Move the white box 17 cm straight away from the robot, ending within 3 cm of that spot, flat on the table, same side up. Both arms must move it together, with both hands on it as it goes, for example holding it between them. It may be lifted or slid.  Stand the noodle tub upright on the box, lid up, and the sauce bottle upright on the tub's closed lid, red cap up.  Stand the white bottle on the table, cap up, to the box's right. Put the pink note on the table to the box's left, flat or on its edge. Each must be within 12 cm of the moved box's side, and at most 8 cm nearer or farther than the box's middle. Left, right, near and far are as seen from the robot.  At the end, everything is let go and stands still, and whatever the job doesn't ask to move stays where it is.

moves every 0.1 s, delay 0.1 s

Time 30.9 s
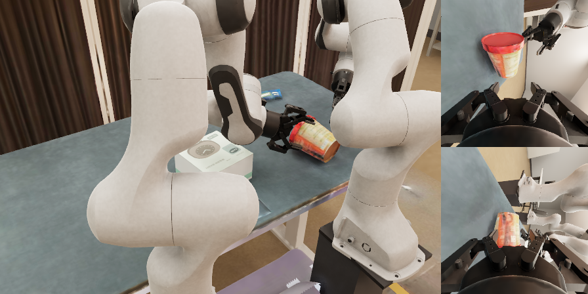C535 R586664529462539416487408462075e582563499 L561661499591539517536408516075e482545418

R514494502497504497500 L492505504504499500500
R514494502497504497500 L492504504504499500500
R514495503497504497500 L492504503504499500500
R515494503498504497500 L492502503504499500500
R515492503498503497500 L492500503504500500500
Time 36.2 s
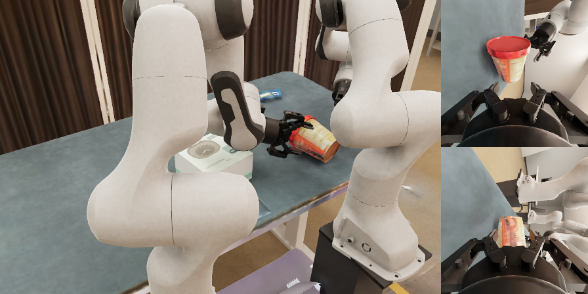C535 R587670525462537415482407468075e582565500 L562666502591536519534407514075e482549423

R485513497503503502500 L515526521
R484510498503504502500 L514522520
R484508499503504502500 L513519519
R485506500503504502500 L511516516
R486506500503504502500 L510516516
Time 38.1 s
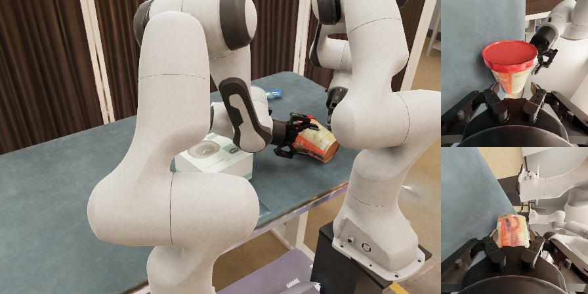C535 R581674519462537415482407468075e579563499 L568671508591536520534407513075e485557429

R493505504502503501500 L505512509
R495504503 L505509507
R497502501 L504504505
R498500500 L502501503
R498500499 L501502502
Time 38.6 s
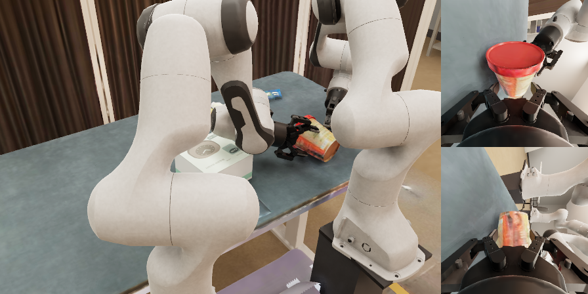C535 R580675521460539417482408466075e579563499 L569674510591536520534407514075e485559431

R498500499 L501501502
R498500499 L501501502
R498499499 L501501502
R498499499 L501501502
R498499499 L501501502
R498499499 L501501501
R498499499 L501501501
R498499499 L501501501
R498499499
R497499499
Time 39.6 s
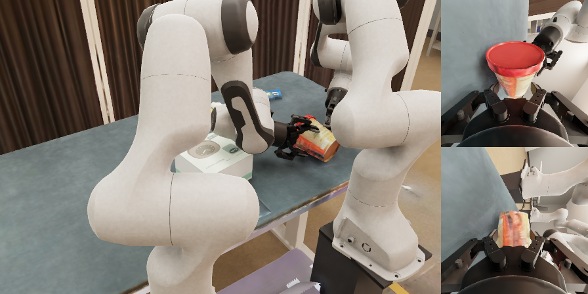C535 R580675521459539417482408466075e580563499 L569674510591537520534407514075e485559431

R498499499
R498499499
R498499499
R497499499
R497488498500500501500 L500491501501501501500
R497477498501500502500 L500480500502501502500
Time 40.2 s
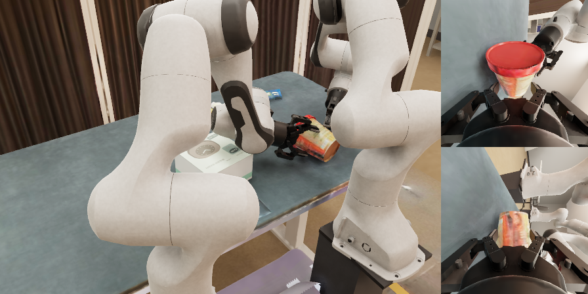C535 R580675521459539418482408466075e580563499 L569674510591537519535407514075e486559431

R495465497505499506500 L498468499505500506500
R493455494508499510500 L497457496509499510500
R492449490511499514500 L495451492512499513500
R491447485512498517500 L494449486513499515500
R489448482512498518500 L493450483514499515500
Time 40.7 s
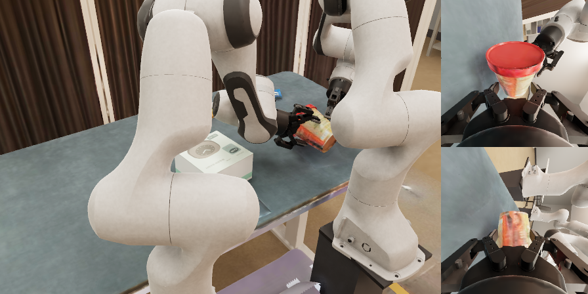C535 R579667524456544422487411457075e581556494 L568665513588543523542410507075e487553426

R488451481512498518500 L491453481515499515500
R485454481512498518500 L489456481515499514500
R483456481512497518500 L487459481515499514500
R480460480513497518500 L484462480515499514500
R478462479513497518500 L482465479515498514500
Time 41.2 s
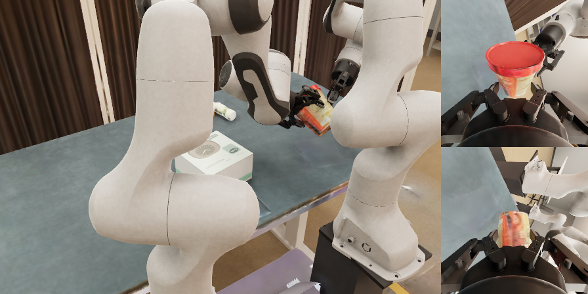C535 R577651522449549429503419442075e584543481 L566650512578554531559420492075e489541412

R473466477513497518500 L477469477515498513500
R469469476513497518500 L474472476515499513500
R463474473513497518500 L467477474515499513500
R458478471513497518500 L462482472515499513500
R453484469512496517500 L456488469514500512500
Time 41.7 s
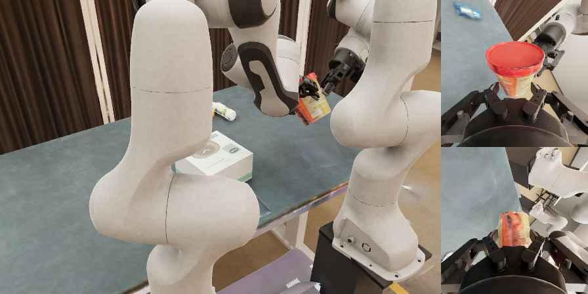C535 R568642519441551438517432428075e586535469 L558640508567561543573435479075e489534400

R449490467511496516500 L453493468513500512500
R456492470509496513500 L460496471510500509500
R456495470509496513500 L459498471510500508500
R454495471509496513500 L458499472510500508500
R460495474508496512500 L463499475509501507500
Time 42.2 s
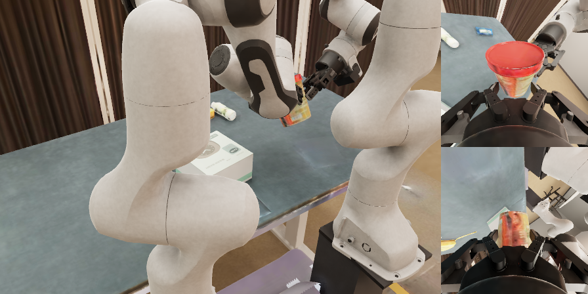C535 R554641514434550444526446420075e585531459 L543639502557563552582450472075e487529390

R457495473508496512500 L461499474510501507500
R455495472509496512500 L458499473511500507500
R460494474508496511500 L464498475510500506500
R458494472509495512500 L461498473510500507500
R455494472510495512500 L459498473511500508500
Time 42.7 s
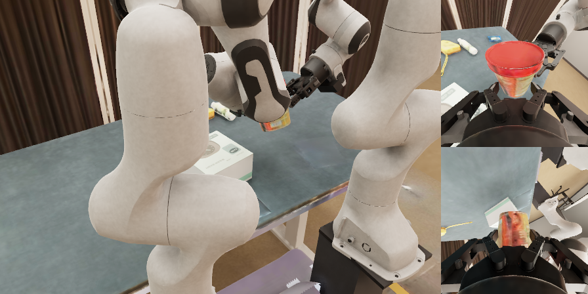C535 R539642509429548449532457415075e584529454 L529641497550564559587462468075e485527383

R460494474509495511500 L464498475511501507500
R458494473510495512500 L461498474511501507500
R456494472510495512500 L459498474512501507500
R461494474509495511500 L465497476511500506500
R459494473510495512500 L462498475512500506500
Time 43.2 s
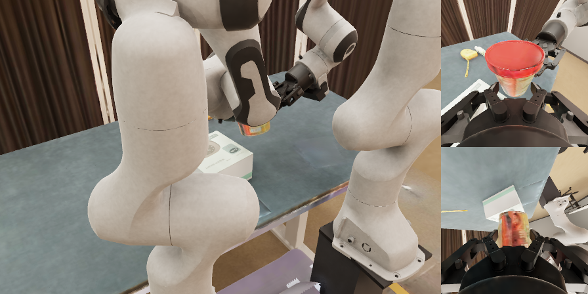C535 R525643504424546454536471411075e582527450 L515642492542563565590475465075e484526376

R456494473511495512500 L460497474513500507500
R461494475510495511500 L465497477512500506500
R459496474510494511500 L462497476513500506500
R457496473511494512500 L460496475514500507500
R462497476510494511500 L466495478513500506500
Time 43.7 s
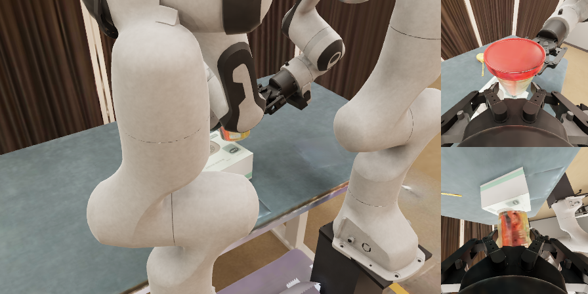C535 R511643499419542459538484409075e581527447 L501644487536561571592488463075e483525371

R466505477509494509500 L469501479512500505500
R471512480509494508500 L475505481512499505500
R478513483507495506500 L481504485511499504500
R484519487505495505500 L488508488509499502500
R489523490504495503500 L493509491507499501500
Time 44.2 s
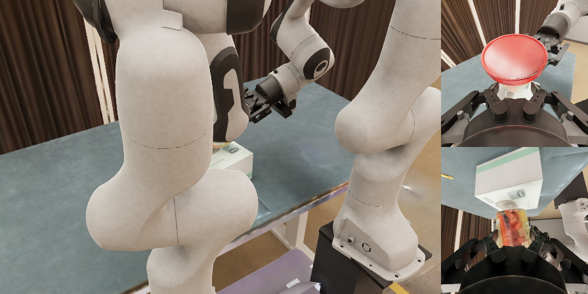C535 R501644494416538461540495409075e578527447 L491648482533557575592498462075e482525369

R492525493503495503500 L496511493506499500500
R493523495503495502500 L497509495505499500500
R494522496503495502500 L498509497505499500500
R494521497503495501500 L497508498505499500500
R493520498503495501500 L497508498505499500500
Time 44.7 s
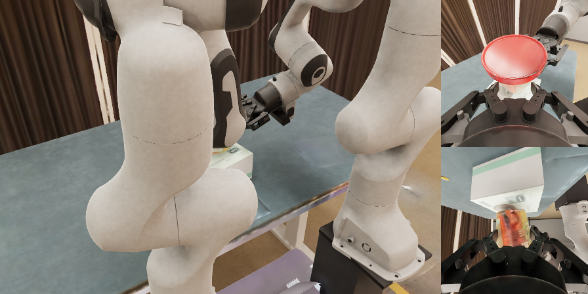C535 R500648492416537461540496409075e576528450 L490652481533556576592499461075e482525371

R493520498503495501500 L497508498505498500500
R492520498503495501500 L497508498505498500500
R492520499503495501500 L496508498505498500500
R492517499503495502500 L496505499505498500500
R492515499503495502500 L496503498504498500500
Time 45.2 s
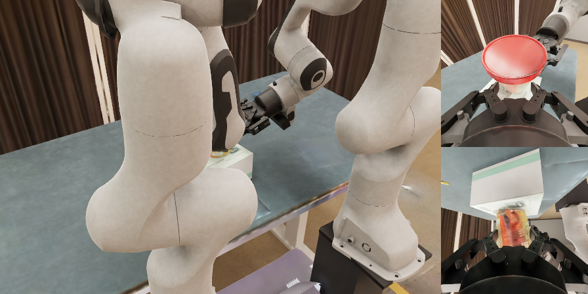C535 R501652492415537462540496408075e575529452 L490655481533556576592499461075e481526374

R492513498503494501500 L496501498504498500500
R492512497502494501500 L496501497504498501500
R492512497502494501500 L496501497504498501500
R492512497502494501500 L496502497504498501500
R492512497502494501500 L496502497504498500500
R492512497502494501500 L496502497503498500500
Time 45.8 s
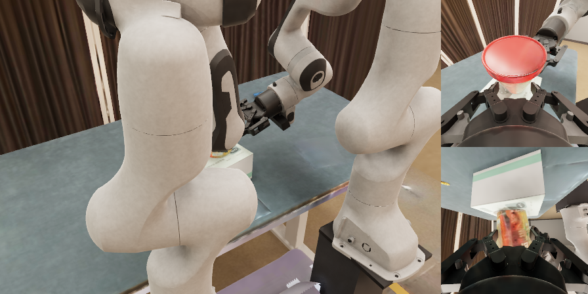C535 R501652492415537462540497408075e575529453 L490655481533555576592499461075e481526375

R492512497502494501500 L496501497503498500500
R493512497502495501500 L497501497503498500500
R494511497502495501500 L498501497503498500500
R495510496501496501500 L499501497503499500500
R495509496501496501500 L499501497503499500500
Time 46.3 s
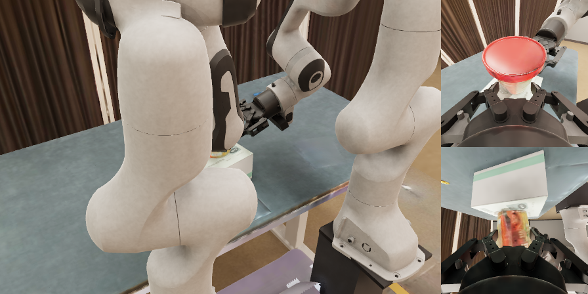C535 R500653493416537461541498409075e574529454 L489655481533555577592499461075e481526375

R495509496501496501500 L499501497503499500500
R495509496501496501500 L499501497503499500500
R495509496501496501500 L499501497503499500500
R495509496501496501500 L499501497503499501500
R495508496501496501500 L499501497503499501500
R495508496501496501500 L499501497
R496508496501497500500 L499501497
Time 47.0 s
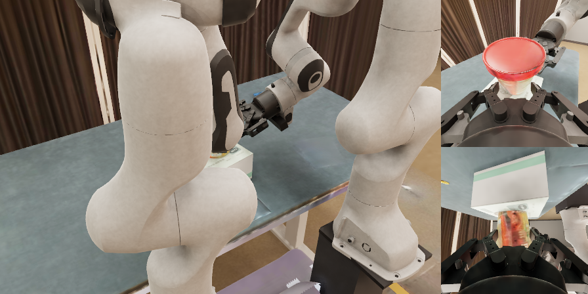C535 R499653493416537461542499409075e574530455 L489655481532553578592500462075e480526375

R497507496501497500500 L500501497
R497506496501497500500 L501501497
R498506496 L501501497
R498506496 L501501497
R498506496 L501501497
R498506496 L501501497
R498506496 L501501497
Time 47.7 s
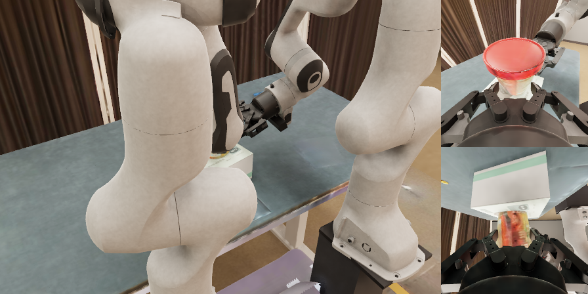C535 R499654493416537461542499409075e573530455 L489655481532553579593501462075e480526375

R498506496 L501501497
R498506496 L501501497
R498506496 L501501497
R498506496 L501501497
R505505503500497500479 L497500493499500500510
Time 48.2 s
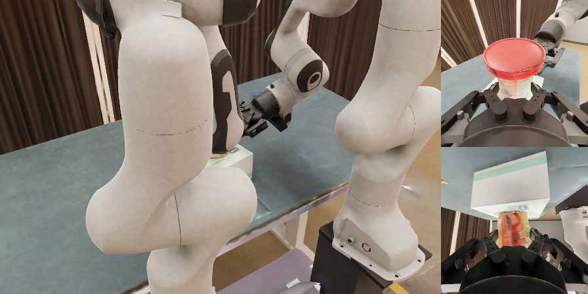C535 R499654492416537461542499409075e573530456 L489655481532553579593501462075e481526375

R512503510500497500479 L493499488499500500510
R523501520500498499480 L489496481499500500510
R532497529500499499494 L486492476
R538493538499500498500 L483487472
R533494546498505492500 L473483467498499500500
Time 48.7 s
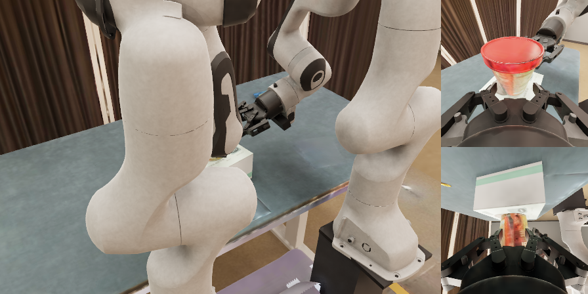C535 R503654494417539459544499410054e574530456 L488657478532553578593501462085e481526374

R525497550496509486500 L466481463496498500500
R515501548496511482500 L461485467492496501500
R508504546496512478500 L460490473489494503500
R505505545496513477500 L461495482486492504500
R502504543497513476500 L463500488485492504500
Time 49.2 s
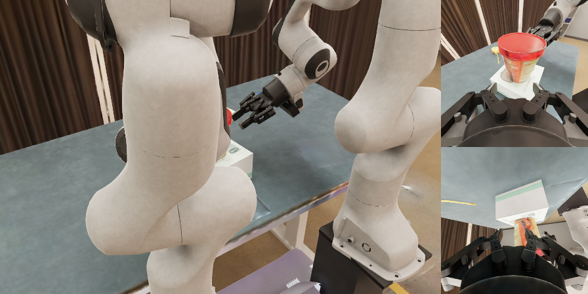C535 R509655509420550466532487406054e575530457 L479655469529560575593499464085e482525364

R502503543497513476500 L462502493484492504500
R503502544497513476500 L462503497484492504500
R503501545497514476500 L460504499484491504500
R504502547497515476500 L460507500483491504500
R503503548497515476500 L461511501482491504500
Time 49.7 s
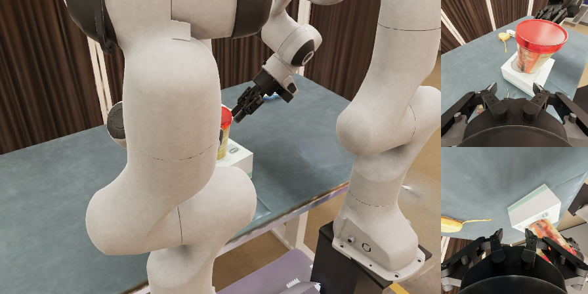C535 R507657520433570474511475404054e573530456 L469656467521573565596497472085e482525363

R503506549497515477500 L461513501482491504500
R502507549498514478500 L462513502482491505500
R503509549498514478500 L462512503483491505500
R503509548498513479500 L463509504485491505500
R503507547498513480500 L464507504487491506500
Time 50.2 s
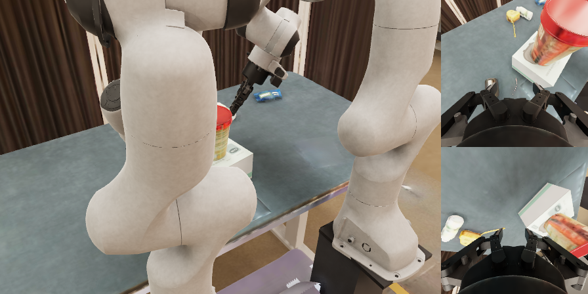C535 R505659531451584478488469406054e569532459 L459660465515586549598494480085e480525369

R504506547499513481500 L464506504488492506500
R506505547500512482500 L463505504489492506500
R507504546500512482500 L463504504490492506500
R507503546499512483500 L464504505490492506500
R507503545499512482500 L466504506490492505500
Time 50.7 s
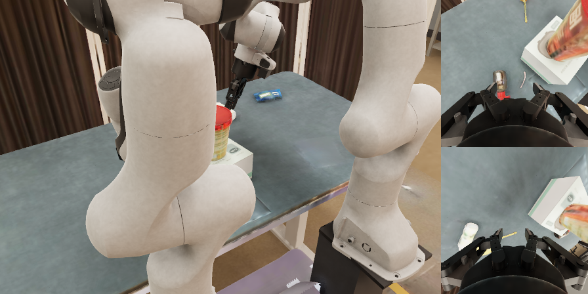C535 R503662541468592480470470410054e563536465 L451664465509593534599495487085e478526374

R507502546498512481500 L467504507490492505500
R507502548498513480500 L468503508491492504500
R506502550498514479500 L470502510493493504500
R506502552499514478500 L477499511496494503500
R506502554499514477500 L482497511499496503500
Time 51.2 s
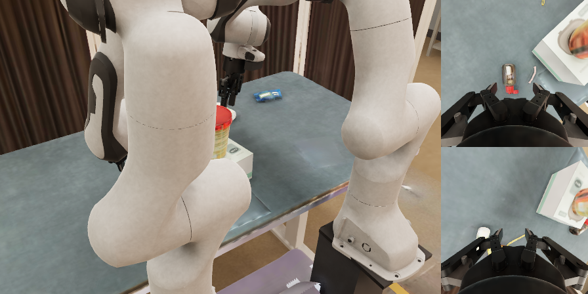C535 R502665550485596477452473417054e555543472 L444667463504598521600497494085e476526378

R507502553499514477500 L487496511501497503500
R507501553499513477500 L488495510501498503500
R508500550500512479500 L488495510501498503500
R509498548501511481500 L488494510501498503500
R509497545502510483500 L487494510502498503500
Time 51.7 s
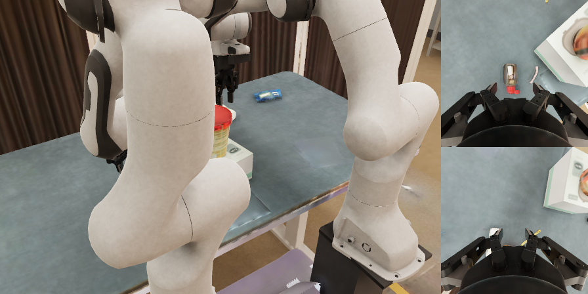C535 R501668560504596472436481426054e546555480 L443667464504598519600497495085e475526379

R510495543502509483500 L487494510502498503500
R511493537503506487500 L487494510502498503500
R511492535504506488500 L487494510502498503500
R512492533504506489500 L487494510502498503500
R513490529504505490500 L487494510502498503500
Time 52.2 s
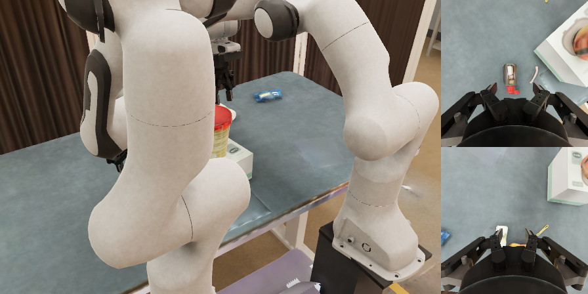C535 R499670567514594468429487431054e541567487 L443667464504598519600497495085e475526379

R513489529504505490500 L488495509502498503500
R513489530504505490500 L490497506501498503500
R514489529504504491500 L494500503
R514490530504505491500 L496501501
R514491531504505490500 L497501501
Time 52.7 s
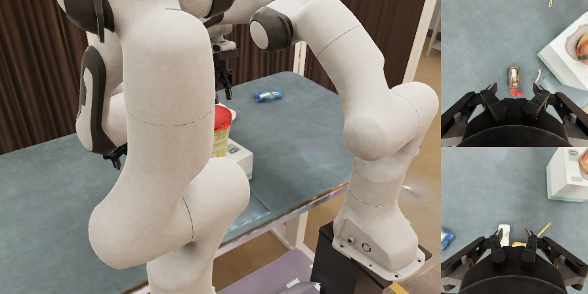C535 R499670569519592466426491434054e539574490 L441666466502598520600499497085e475526379

R514490530505505491500 L498501501
R514490528505504492500 L497500501
R514490525505503494500 L498500501
R515488522505502494500
R515487521506502495500
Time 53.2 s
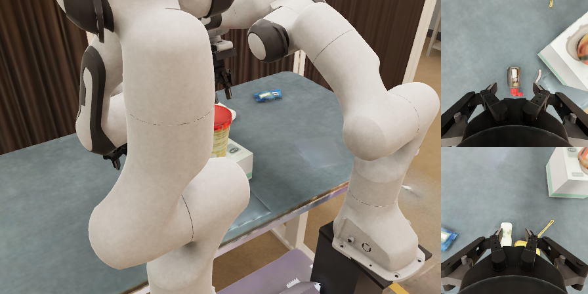C535 R499671571522591465424494435054e539581492 L440666466501598520600499497085e474526379

R515486521506502495500
R515486520505503495500
R515486520505503495500
R515487520505503495500
R515488520505502495500
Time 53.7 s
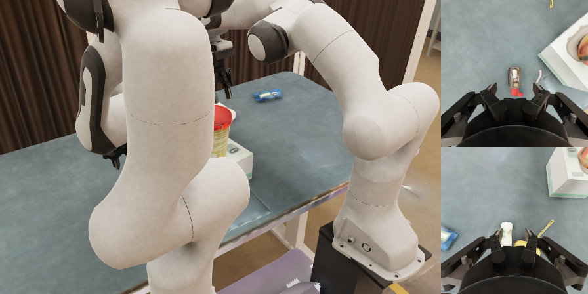C535 R499671572523591465424494436054e538581493 L440666466501598521600500497085e474526379

R515488520505502495500
R516488520505502496500
R516487520506502496500
R516487520506502496500
R500500500500500500500 L500500500
hold
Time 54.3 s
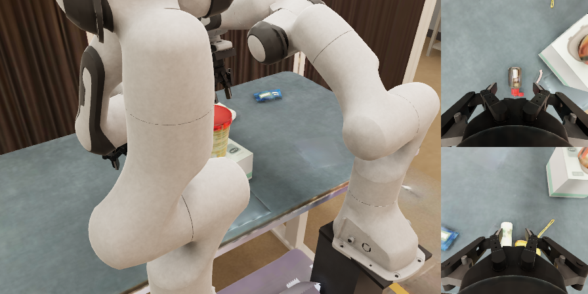C535 R498671572523591464424494435054e538582493 L440666466500598521600500497085e474526380

hold
R506495507
R510491512503502499500
R510490513503502499500
R508490512503501500500
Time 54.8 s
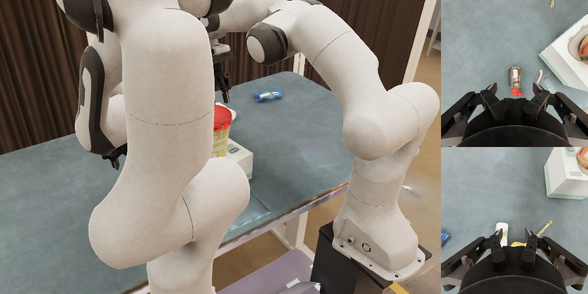C535 R497673569523590463424492435054e538583493 L440666466500598521600500497085e474526380

R505491510
R504491508
R503491508
R503491508
R508493512504501499500
R511494516505501498500
R514494518506502497500
R513495516506502497500
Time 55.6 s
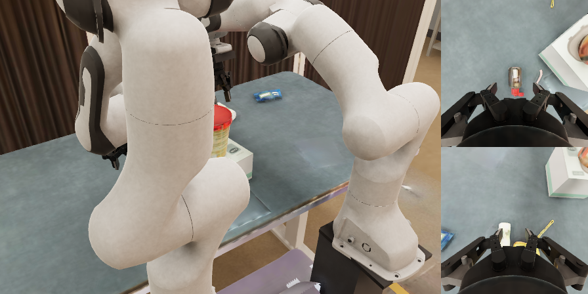C535 R498673571523590463424493436054e538582493 L440666466500598521600500497085e474526380

R512495516506502497500
R512496515506501497500
R513497515506502496500
R515498515506502496500
R515498516506502496500
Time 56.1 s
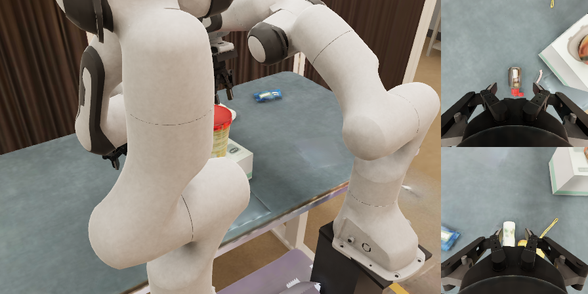C535 R500673574523591466423496436054e539582493 L440666466500598521600500497085e474526380

R513497514506502496500
R511497512505501496500
R509496510504501497500
R508496509504501497500
R508496509504501497500
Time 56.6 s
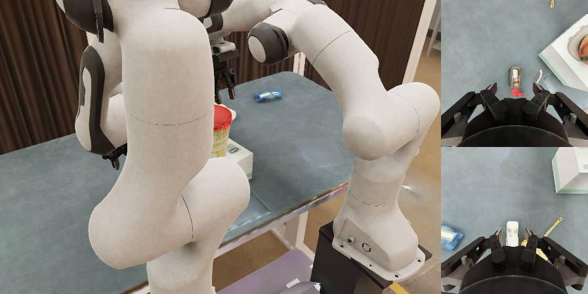C535 R502673575524591467423497436054e539582493 L440666466500598521600500497085e474526380

R508496509504501497500
R508496509504501497500
R508496509504501497500
R507496507503501498500
R504497504
R502497502
R501497500
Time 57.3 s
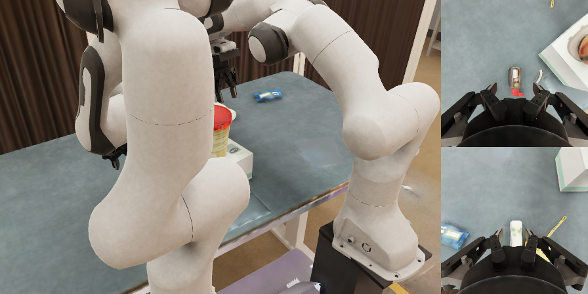C535 R504673577526592470422501437054e539582493 L440666466500598521600500497085e474526380

R501497500
R501497500
R501497500
R501497500
R501497500
R501498500
R501498499
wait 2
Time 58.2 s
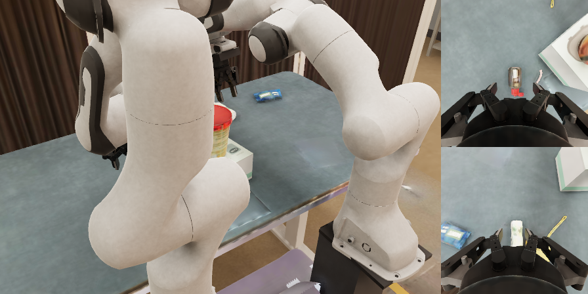C535 R504672578526592470422501437054e539582493 L440666466500598521600500497085e474526380

hold
hold
hold
hold
hold
